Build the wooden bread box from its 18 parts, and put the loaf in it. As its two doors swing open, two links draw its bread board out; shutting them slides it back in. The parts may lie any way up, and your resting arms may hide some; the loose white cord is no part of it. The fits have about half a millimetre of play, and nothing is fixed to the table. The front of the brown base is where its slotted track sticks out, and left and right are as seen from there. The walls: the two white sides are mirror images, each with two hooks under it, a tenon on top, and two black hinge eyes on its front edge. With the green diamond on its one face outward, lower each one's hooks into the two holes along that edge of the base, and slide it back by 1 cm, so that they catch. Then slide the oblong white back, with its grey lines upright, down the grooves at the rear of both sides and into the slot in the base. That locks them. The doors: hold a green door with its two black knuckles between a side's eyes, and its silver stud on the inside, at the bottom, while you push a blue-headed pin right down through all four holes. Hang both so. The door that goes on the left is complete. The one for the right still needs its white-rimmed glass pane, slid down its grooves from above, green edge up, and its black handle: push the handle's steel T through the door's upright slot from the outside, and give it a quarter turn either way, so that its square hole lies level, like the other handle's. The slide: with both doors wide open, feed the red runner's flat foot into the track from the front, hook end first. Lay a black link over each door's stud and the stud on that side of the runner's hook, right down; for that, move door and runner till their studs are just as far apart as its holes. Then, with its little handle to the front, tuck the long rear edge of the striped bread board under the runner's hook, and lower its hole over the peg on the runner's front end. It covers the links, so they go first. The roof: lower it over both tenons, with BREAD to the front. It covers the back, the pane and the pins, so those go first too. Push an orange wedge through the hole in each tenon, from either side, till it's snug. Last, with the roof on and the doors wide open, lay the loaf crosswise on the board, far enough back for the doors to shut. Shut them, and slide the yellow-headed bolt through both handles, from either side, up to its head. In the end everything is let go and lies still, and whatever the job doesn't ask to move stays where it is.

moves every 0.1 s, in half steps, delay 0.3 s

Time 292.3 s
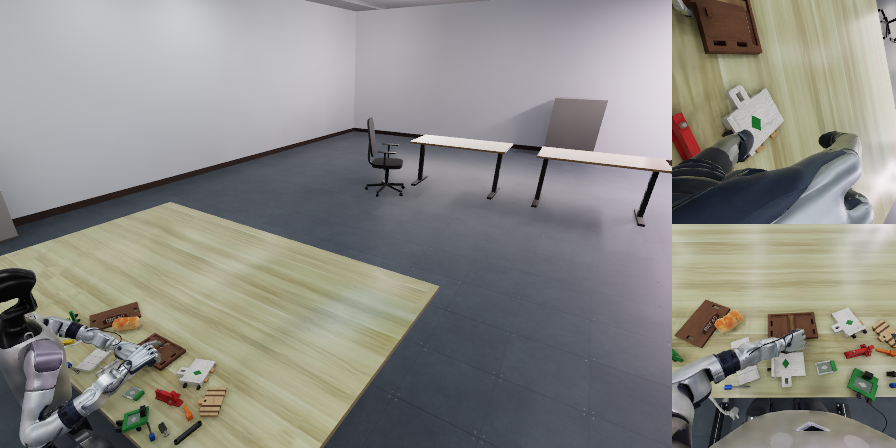C524 R355725482516562577553429546046e304733417 L310775525526586544587499451058e239727520

hold
hold
hold
hold
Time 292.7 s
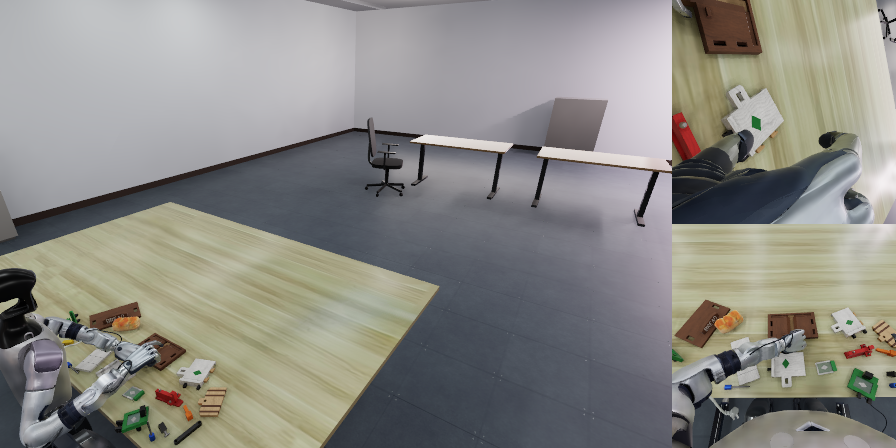C524 R355725482516562577553429546046e304733417 L310775525526586543587499451058e239727519

hold
L502502499
L502506499
L500506500
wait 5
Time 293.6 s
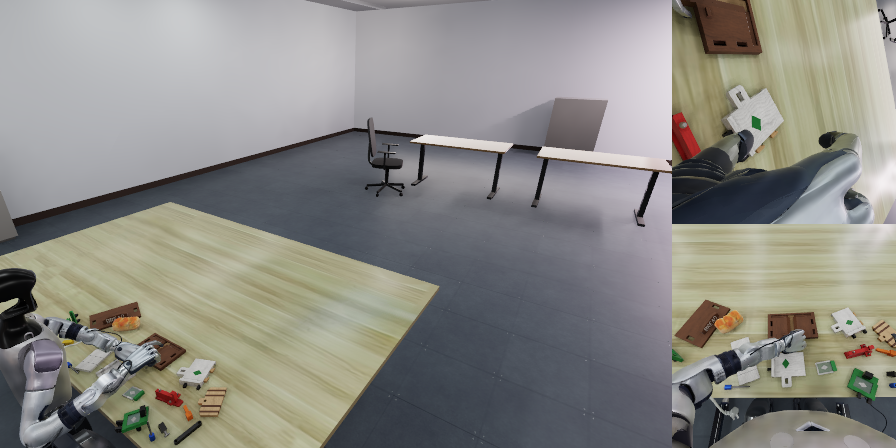C524 R355725482516562577553429546046e304733417 L310776525526586543587498451058e239727519

L498504501
L498508501
L498508501
L498506501
L497506499
L497506499
L497506499
L497506499
